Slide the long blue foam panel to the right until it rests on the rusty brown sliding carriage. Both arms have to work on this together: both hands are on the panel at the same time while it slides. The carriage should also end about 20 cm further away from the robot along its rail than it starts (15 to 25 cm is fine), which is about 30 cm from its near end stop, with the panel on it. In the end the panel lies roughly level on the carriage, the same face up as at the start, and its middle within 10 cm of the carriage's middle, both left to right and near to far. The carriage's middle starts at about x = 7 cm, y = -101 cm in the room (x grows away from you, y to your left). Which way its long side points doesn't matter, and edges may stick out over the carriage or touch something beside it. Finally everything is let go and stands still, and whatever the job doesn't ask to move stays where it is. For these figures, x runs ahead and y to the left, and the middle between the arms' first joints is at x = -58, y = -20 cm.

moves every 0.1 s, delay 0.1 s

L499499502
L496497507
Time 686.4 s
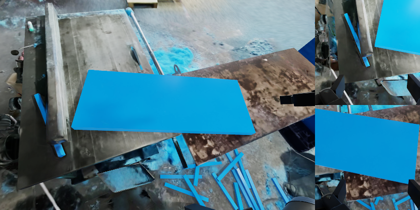C559 R596573304488588546598502520087 L421573266489588546598502521087

L492493515499501499500
L488489524
L485488535498502498500
L483488545498502498500
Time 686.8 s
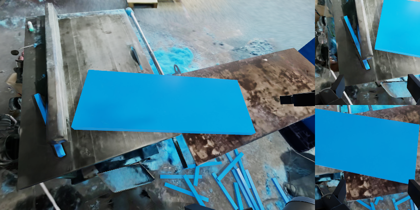C559 R596573304488588546598502520087 L417569274490588546598501520087

L481491557497503497500
L482494567496503498500
L485501579496503498500
L491508590496503498500
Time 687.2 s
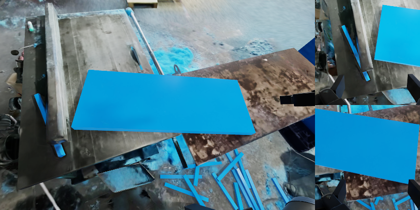C559 R596573304488588546598502520087 L411567297494591542599499516087

L498519600496504498500
L507529608496504498500
L518540613496504499500
L530551616496503499500
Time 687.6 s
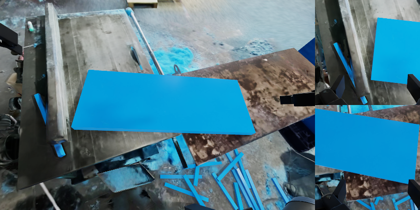C559 R596573304488588546598502520087 L413576334499593538599497512087

L543563616496504500500
L556573612496504500500
L568581604496504500500
L578587594496503500500
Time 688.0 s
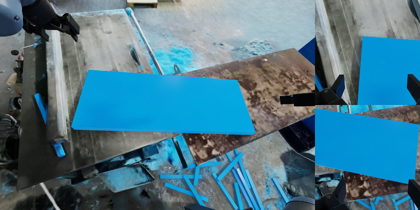C559 R596573304488588546598502520087 L432600375500594533600497507087

L584592582497503500500
L588594570497503501500
L587592556498503501500
L585588544498502502500
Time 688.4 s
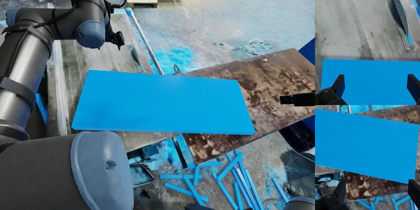C559 R596573304488588546598502520087 L463633401501596530600498503087

L578581532499502501500
L569571523499502501500
L557559515
L542544509499501501500
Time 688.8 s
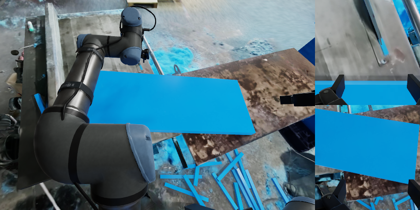C559 R596573304488588546598502520087 L489659410501596529600499500087

L526527504
L511512501
L503504500
hold
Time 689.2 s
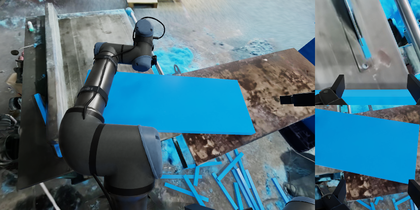C559 R596573304488588546598502520087 L495665411500596528600500500087

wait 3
R494509505498500500500
R480535518494502500500
R460574532488504500500
R446613536482506499500
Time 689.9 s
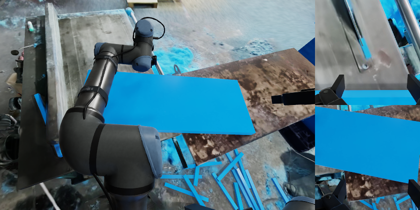C559 R590584309489591541598504518087 L495665412500596528600500500087

R442640528478507498500
R463597514485505499500
R469602502485506498500
R475608490484507497500
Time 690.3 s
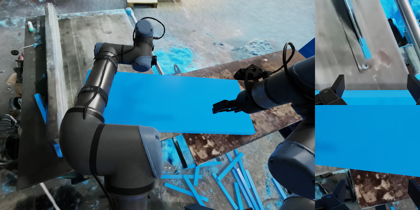C559 R574622316492597522599506510087 L495666412500596528600500500087

R479599489485506496500
R488582482488505496500
R494568480491504497500
R495570477490505496500
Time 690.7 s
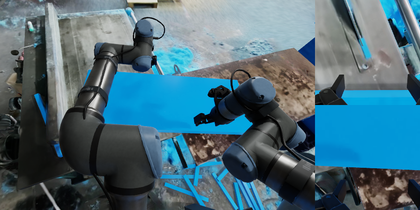C559 R568659310499600504600501502087 L495666412500596528600500500087

R499531489495502498500
R499508497
hold
hold
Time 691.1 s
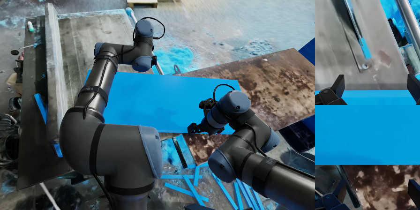C559 R568666307500600500600500500087 L495666412500596528600500500087

hold
R500506501 L500506500
R500512501 L500512499
R500516501 L500517499
R500517500 L500518499
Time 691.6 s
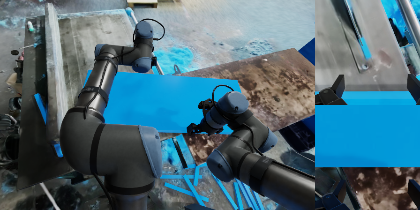C559 R568670308500600500600500500087 L495669411500596528600500500087

R500517500 L500518500
R500518500 L500518499
R501517501 L500517499
R501515501 L500515499
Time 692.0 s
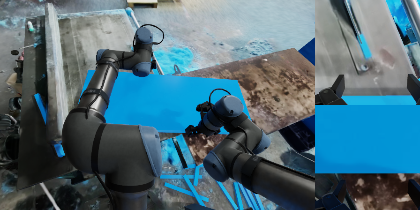C559 R567676308500600500600500500087 L495675411500596528600500500087

R501513504 L500513496
R500512507 L500512492
R502507508 L498507491499499500500
R504501507501498500500 L496497494499498500500
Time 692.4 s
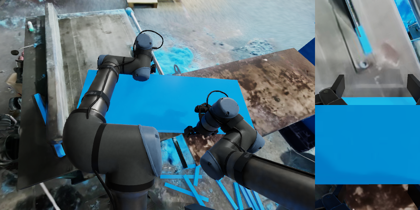C559 R568680310500600499600500500087 L495680409500596527600500500087

R508497507501495500500 L492494493498496500500
R510496509500493500500 L488493491498494500500
R511496511500493500500 L486494489497493500500
R511496512500493500500 L487494488497492499500
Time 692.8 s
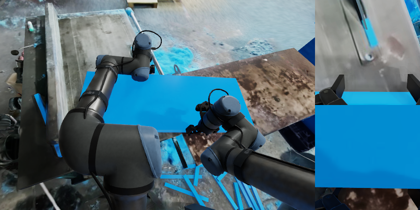C559 R571679312500600499600500507087 L492679406498597525600500506087

R511496511501493500500 L488494487496492499500
R511496512500493500500 L488494487496492499500
R510496512500493501500 L488494488496493500500
R510495513500493501500 L488494487496493500500
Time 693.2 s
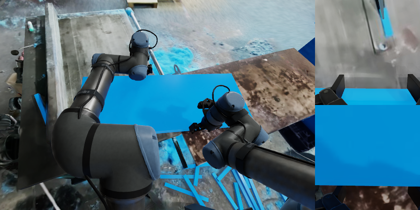C559 R575678316500600499599500516087 L488678402497598519599500516087

R510495512501493500500 L488494487496493499500
R510496512501493500500 L489494487496493499500
R509496513500493500500 L489494487497493499500
R509496514500493500500 L490494486497492499500
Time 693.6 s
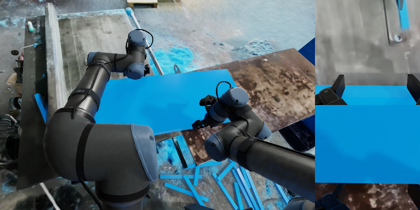C559 R579676320500600500597500524087 L485677397496599514597500524087

R508495514500492500500 L490494485496492499500
R500500500500500500500 L500500500500500500500
L500500500500500500500
R494504488500505500500 L505501507
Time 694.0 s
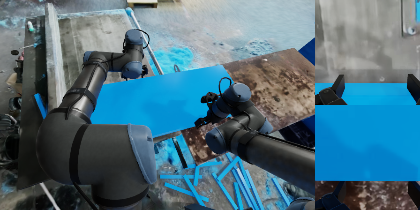C559 R579677320500600499597500525087 L483676395496599513596500527087

hold
L501498504
hold
hold
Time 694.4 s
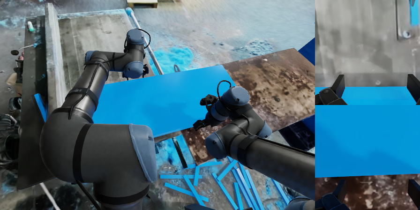C559 R579676320500600499597500525087 L484676395496599512596500529087

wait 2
R501494498 L500498497
R501489496 L499496494500499500500
R502485495 L499494491500498500500
R502485495 L499492490501497500500
R502485497 L499493488500497500500
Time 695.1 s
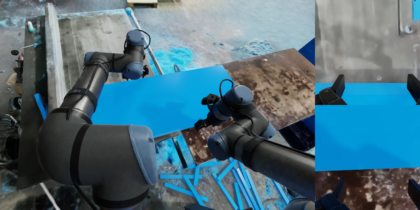C559 R579672318500600500597500526087 L484676393496599512595500531087

R501484498 L499493487500497500500
R499484501 L499493488500497500500
R499483502 L499493487500497500500
R498485505 L498490494
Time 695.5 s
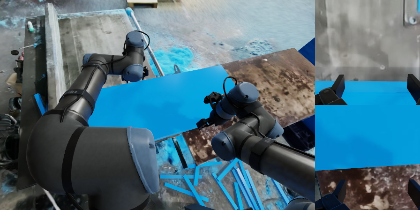C559 R579667318500600499597500526087 L484674388496599511594500534087

R498487507 L498487500
R498491508 L498484504
R498493507 L498485502
R498495506 L498485501
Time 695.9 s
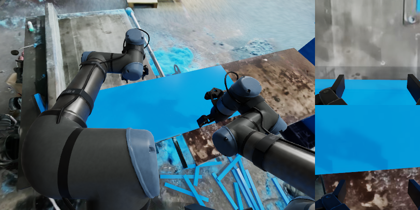C559 R579663320500600500597500526087 L483670388496599511594500535087

R498495505 L498486500
R499496505 L498487500
R500497504 L499488500
R500497504 L499489500
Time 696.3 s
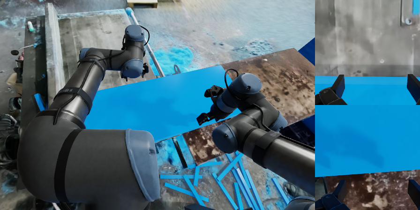C559 R578661322500600500597500526087 L483667387496599511594500535087

R499498503 L499489501
R499498503 L499490501
R499498503 L499491501
R500498503 L499492500
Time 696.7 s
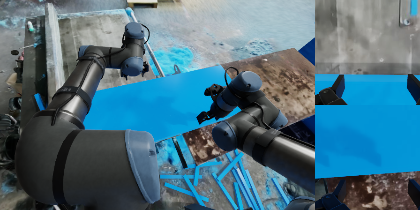C559 R578660323500600500597500526087 L483664388496599511594500535087

R500499503 L499492500
R500499502 L499493500
R500499502 L499494500
R500499502 L499493501
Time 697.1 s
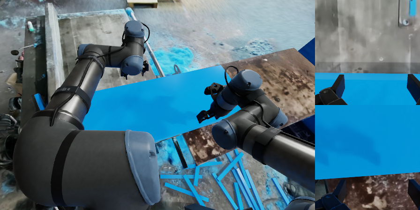C559 R578660323500600500597500526087 L483663387496599511594500535087

R500499502 L499493501
R500499502 L499493501
L499494501
R500499502 L499494501
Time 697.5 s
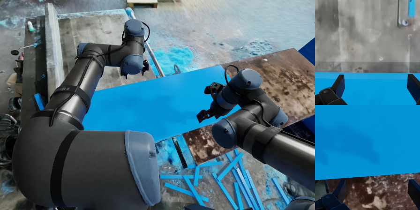C559 R577659324500600500597500526087 L483662387496599511594500535087

L499494500
R499499502 L499494500
L499494500
L499495500
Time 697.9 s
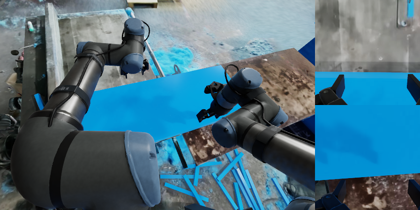C559 R577658325500600500597500526087 L483661387496599511594500535087

R500500501 L499494501
R500499502 L499494501
L499495501
L499496500
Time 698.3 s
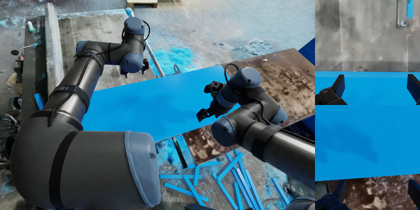C559 R577658325500600500597500525087 L483660387496599511594500535087

L499496500
L499497500
hold
hold
